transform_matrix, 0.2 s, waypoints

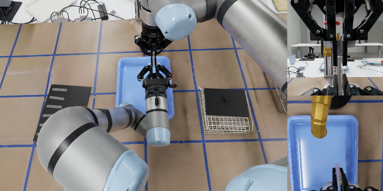R 603 -44 242, 0 0 -100, 1 -100 0, 10. L 595 -45 202, 100 1 0, 1 -100 1, 10. Camera 176 -17 806, 41 2 -91, -2 -100 -3
right matrix: 1.000 0.011 -0.001 0.603 0.011 -1.000 -0.003 -0.044 -0.001 0.003 -1.000 0.242; gripper: 0.010
left matrix: 0.004 0.010 1.000 0.595 0.007 -1.000 0.010 -0.045 1.000 0.007 -0.004 0.202; gripper: 0.010

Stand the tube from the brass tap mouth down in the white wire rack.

right matrix: 1.000 0.010 0.000 0.603 0.010 -1.000 -0.001 -0.045 0.000 0.001 -1.000 0.242; gripper: 0.000
left matrix: 0.003 0.010 1.000 0.595 0.006 -1.000 0.010 -0.045 1.000 0.006 -0.003 0.202; gripper: 0.030
